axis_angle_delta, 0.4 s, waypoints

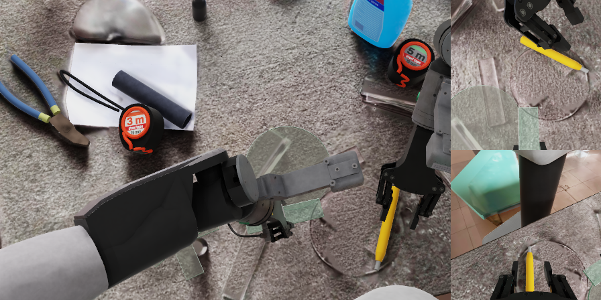R 189 -241 89, -57 56 -60, 70 71 0, 36. L 276 -101 37, -9 -35 -93, -97 24 0, 29. Camera 126 80 1050, 27 -14 -95, -47 -88 0

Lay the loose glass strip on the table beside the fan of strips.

right position: 0.1 0.0 0.1; rotation: 0.15 -0.07 0.99 0.8; gripper: 3.6
left position: -3.4 2.5 0.0; rotation: -0.84 0.19 0.51 0.7; gripper: 1.5
